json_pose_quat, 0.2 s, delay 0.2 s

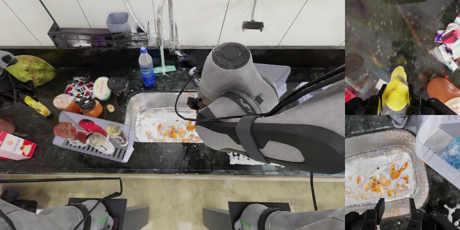R 390 -113 310, 21 -3 -98, -17 -99 -1, 44. L 449 633 281, 0 0 -100, 52 -86 0, 37. Camera 74 -3 863, 47 2 -88, 2 -100 -1
{"right": {"position": [0.390, -0.113, 0.310], "rotation": [0.006, 0.991, -0.086, 0.106], "gripper": 0.044}, "left": {"position": [0.449, 0.633, 0.281], "rotation": [0.000, 0.964, 0.268, 0.002], "gripper": 0.037}}

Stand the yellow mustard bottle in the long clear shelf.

{"right": {"position": [0.391, -0.113, 0.310]}, "left": {"position": [0.445, 0.626, 0.357], "rotation": [0.001, 0.966, 0.257, 0.000], "gripper": 0.000}}
